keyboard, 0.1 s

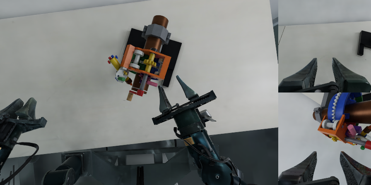R 81 383 27, -34 33 88, -81 37 -45, 50. L -333 404 -22, -7 67 74, 100 1 9, 34. Camera 696, -1 100 2, 100 1 0

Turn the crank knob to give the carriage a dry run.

esc
